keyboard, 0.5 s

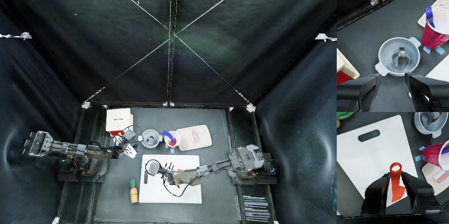R 12 1070 168, -22 93 30, 34 -22 92, 24. L -165 1053 325, 46 72 52, 76 -1 -65, 33. Camera 1212, 2 90 44, 100 -2 0

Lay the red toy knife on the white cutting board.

R> a20 f49 s27 k9 q10 l15 x24
